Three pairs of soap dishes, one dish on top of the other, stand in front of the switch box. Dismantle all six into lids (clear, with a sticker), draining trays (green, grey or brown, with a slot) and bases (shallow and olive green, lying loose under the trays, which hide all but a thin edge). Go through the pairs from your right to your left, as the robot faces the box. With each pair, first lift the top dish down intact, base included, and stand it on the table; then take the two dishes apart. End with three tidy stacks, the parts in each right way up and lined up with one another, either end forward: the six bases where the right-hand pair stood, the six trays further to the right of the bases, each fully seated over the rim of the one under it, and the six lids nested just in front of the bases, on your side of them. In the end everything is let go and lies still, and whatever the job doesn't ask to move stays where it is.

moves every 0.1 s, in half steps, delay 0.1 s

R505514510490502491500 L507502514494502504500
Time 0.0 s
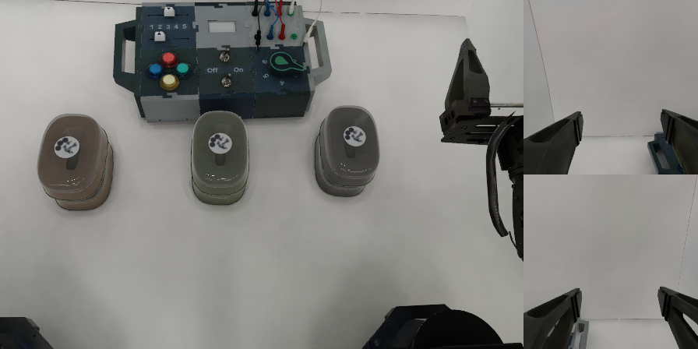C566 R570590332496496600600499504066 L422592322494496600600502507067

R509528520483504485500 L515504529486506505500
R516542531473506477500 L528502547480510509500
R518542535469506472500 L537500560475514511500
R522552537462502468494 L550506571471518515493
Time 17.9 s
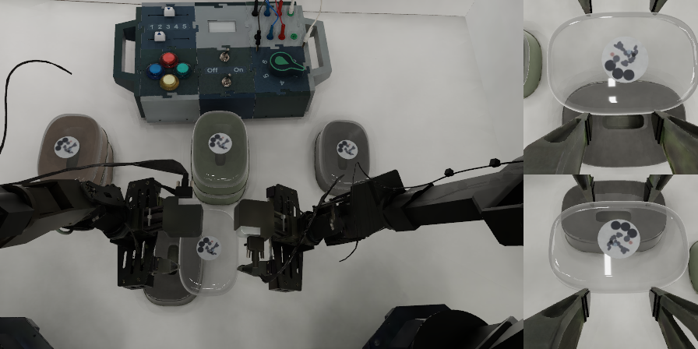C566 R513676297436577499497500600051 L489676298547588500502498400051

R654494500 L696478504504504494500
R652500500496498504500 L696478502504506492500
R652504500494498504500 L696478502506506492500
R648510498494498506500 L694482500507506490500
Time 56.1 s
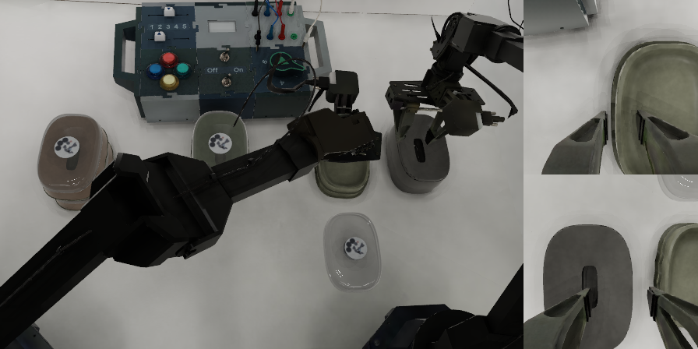C566 R580672346493593464400491496047 L543684346499595532600503496023

L470378498480530501505
L436356497466550500505
R492478500500482500500 L384378500460566508508
R488456501502464500500 L352408494457578514506
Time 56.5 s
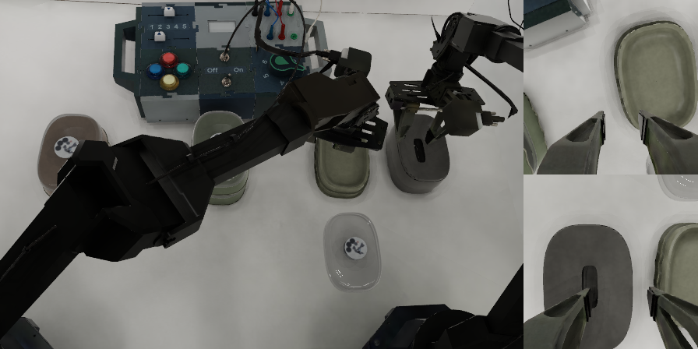C566 R580671346494593464401491495047 L535666344502599514593504464030

R472452499504436500500 L342440488471586513509
R458460500508416500500 L345458482486590505506
R450472497506404500500 L349476480505592486509
R450480495506402500500 L351490482518590469506
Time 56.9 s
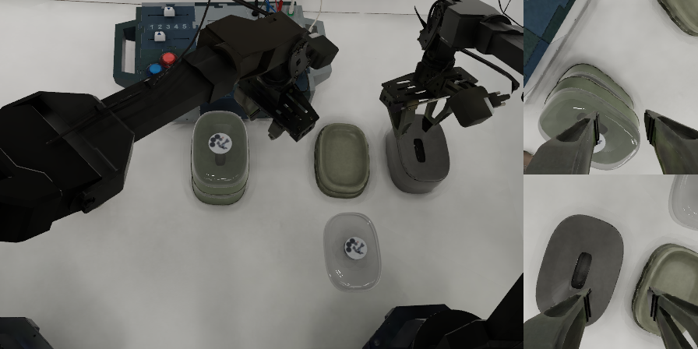C566 R575663345508595468414491451047 L508658341501600500555500417040

R450488493504402498500 L357500487521584447508
R452490494504402500500 L362506487517576437506
R468496496502436500500 L408508491510542454500
R470496496502436498500 L442518491502520466500
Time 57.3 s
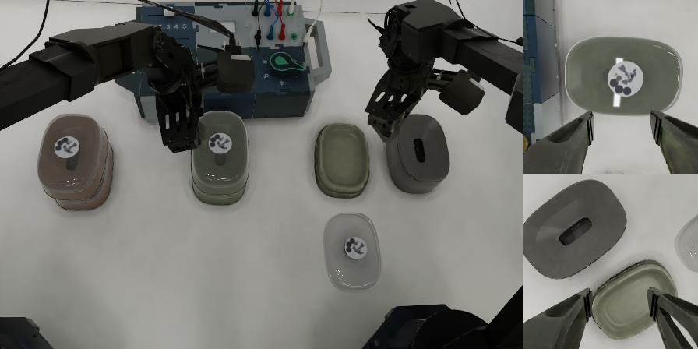C566 R566661345521596480452492412047 L484659341534594502508500400048

R464498496502420498500 L469530482498522470500
R452496498504404500500 L479526485495514480500
R446498495502400498500 L482520491493500490500
R448498495502400496500 L495516488492498496500
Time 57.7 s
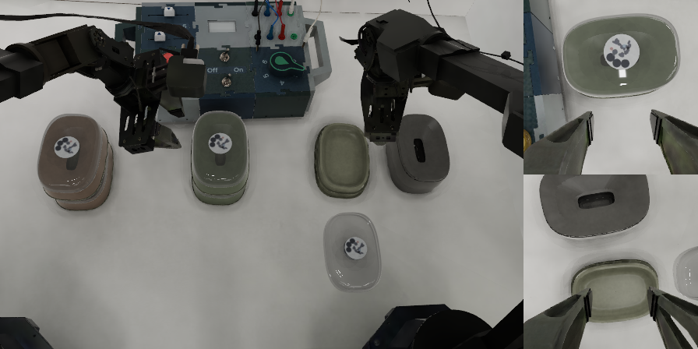C566 R560660344528596494503493400047 L480660341546589500497501400048

R448500497502400496500 L499516486494498498500
R450502497504400496500 L499514486494498500500
R450502497506400496500 L499514488
R448502497506400494500 L498510492
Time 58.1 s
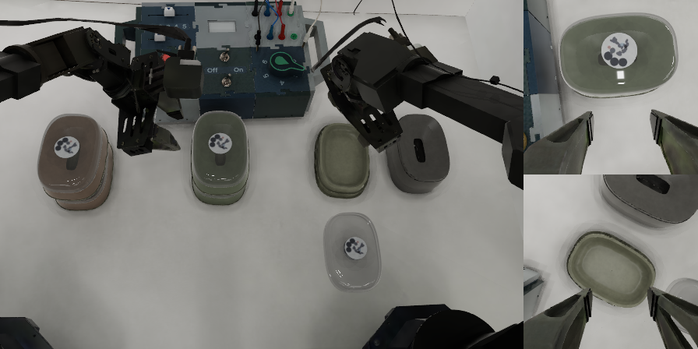C566 R550660343525595516566495425047 L481661339546589498497500400048

R446502497508400494500 L498506496
R444504497510400495500 L500504496
R444504497512400497500
R444506495512400499500
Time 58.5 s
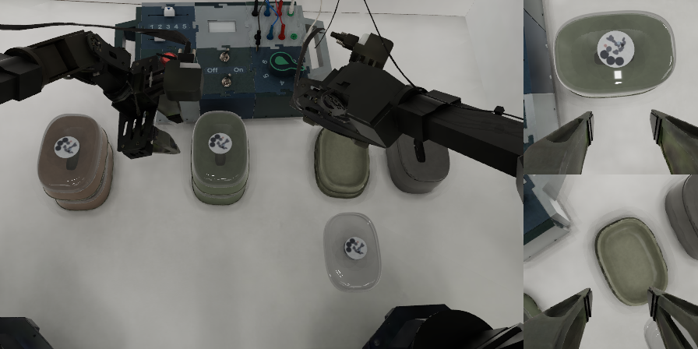C566 R542659343514594532595496470047 L480662339546589498497499400048

R442504495514400501500
R442504495514406505500
R446506495514412507500
R456506498512428509500
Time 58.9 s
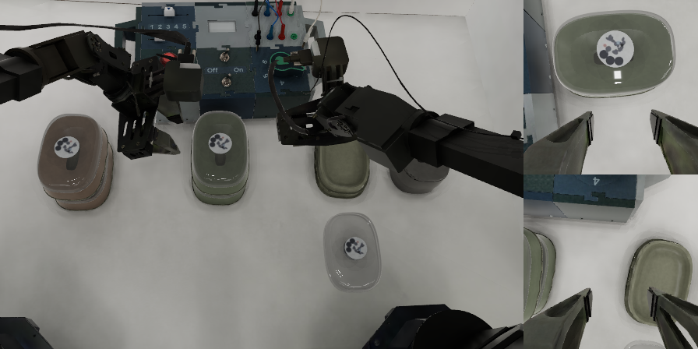C566 R532659342489591541594496533047 L480662339546589498497499400048

R468506500510442509500
R474506501507454510500
R476506501505460510500
R476508501503462510500
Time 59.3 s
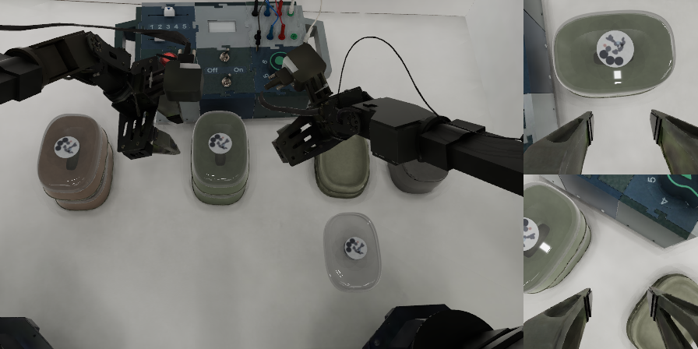C566 R526659341471587539575496566047 L480662339546589498497499400048

R476510499503460510500
R470514496501448514500
R464514498501438516500
R456512502499428520500
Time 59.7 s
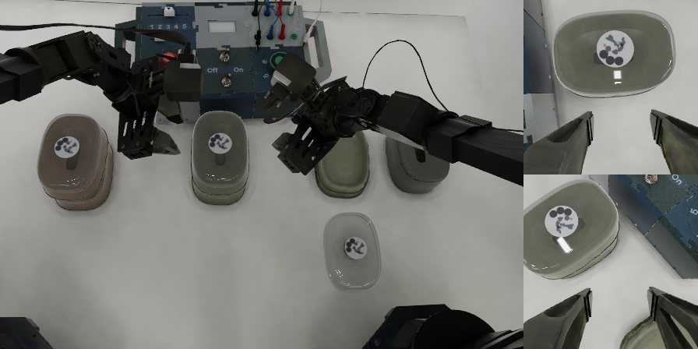C566 R521659340453584528547497588047 L480662339546589498497499400048

R452512502499422522500
R462518500497436518500
R472520501495452514500
R484516503498474508500
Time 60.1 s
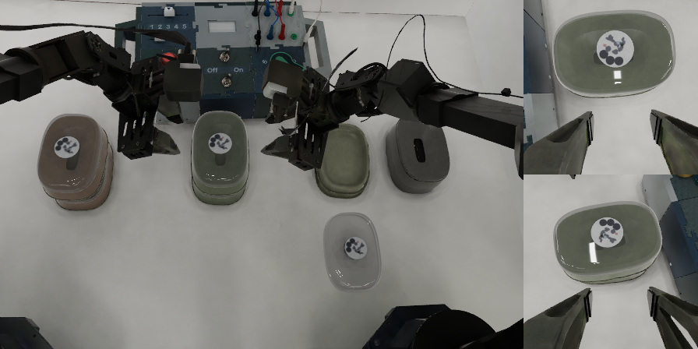C566 R514661339438578504506499600047 L480662339546589498497499400048

R494512506498490504500
R500510506
R500510506
R502510508
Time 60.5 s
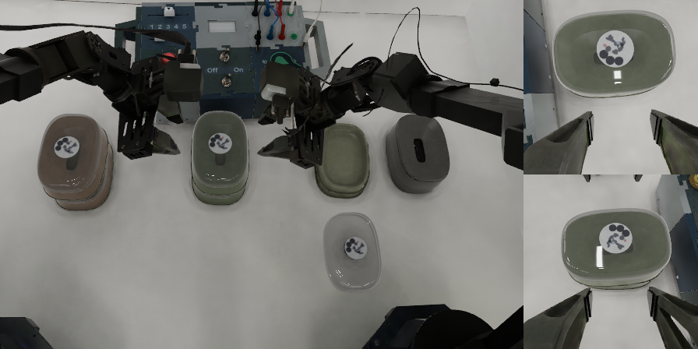C566 R513661338436577501502500600047 L480662339546589498497499400048

R502510508
R502508506
R500504502
hold
